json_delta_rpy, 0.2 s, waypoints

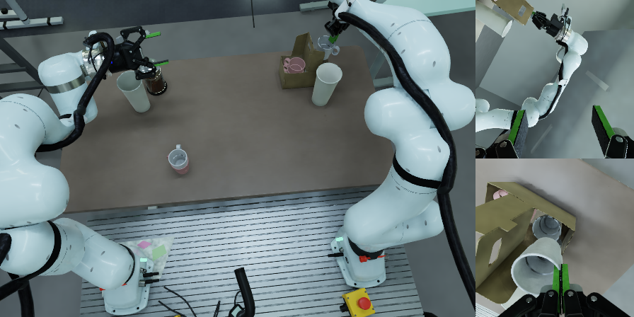R 650 -387 202, -5 12 -99, 49 -86 -13, 4. L 534 171 356, 14 -99 4, 60 11 79, 76. Camera -171 10 1131, 40 -2 -92, -10 -99 -2

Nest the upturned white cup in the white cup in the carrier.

{"right": {"position": {"x": 0.0, "y": -0.2, "z": -5.6}, "rotation": {"roll": -0.4, "pitch": -0.4, "yaw": -0.1}, "grip": 0.00}, "left": {"position": {"x": 2.1, "y": 3.0, "z": -1.1}, "rotation": {"roll": -0.1, "pitch": 2.0, "yaw": -0.6}}}
